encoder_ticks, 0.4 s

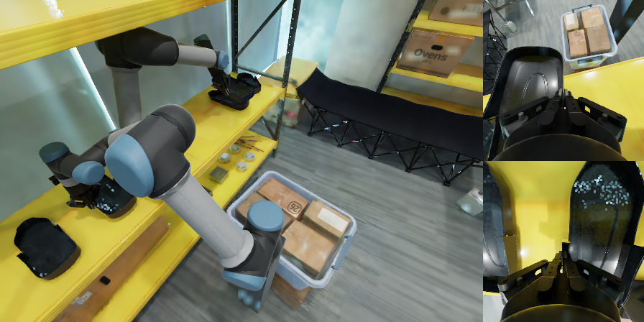R joints -81 -55 86 -122 -87 7, -260 399 64, -6 0 -100, 100 4 -6, 3. L joints -175 -73 97 -113 -119 110, 576 315 200, 3 -49 -87, -97 21 -15, 4. Camera -351 -385 848, 58 38 -72, 54 -84 0
1131,1426,3027,662,1063,2129,3,60,1222,3151,761,690,3301,4

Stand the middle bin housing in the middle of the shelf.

1130,1431,3026,656,1065,2131,0,60,1222,3151,761,690,3301,0
